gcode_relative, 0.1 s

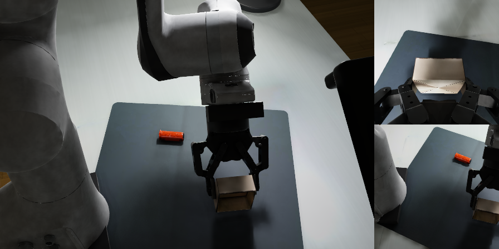R 293 -40 46, -11 -69 -72, -99 15 1, 65. Camera 91 -432 700, 19 64 -74, 96 -28 0

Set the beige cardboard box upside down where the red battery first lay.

G91 G1 X-0.8 Y1.9 Z5.6 A1.9 B0.4 C0.9 S64.6
